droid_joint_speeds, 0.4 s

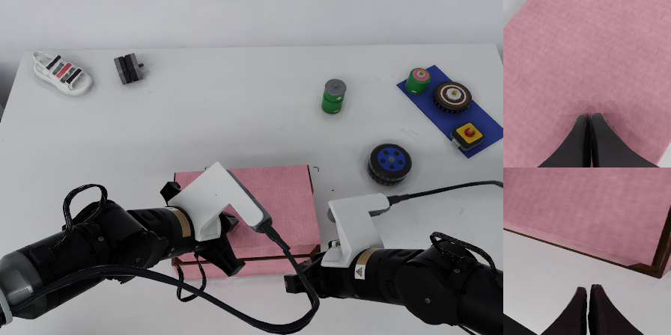R joints 47 75 -34 22 21 13, 184 -60 100, 28 48 -83, 31 -86 -40, 0. L joints -45 80 -45 -7 22 10, 245 50 121, 41 -43 -81, -76 -65 -4, 0. Camera 5 1 706, 49 2 -87, 1 -100 -2

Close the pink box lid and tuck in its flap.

[-0.12, 0.10, -0.09, 0.17, 0.03, -0.25, 1.00, 0.00, 0.00, 0.00, 0.00, 0.00, 0.00, 1.00]
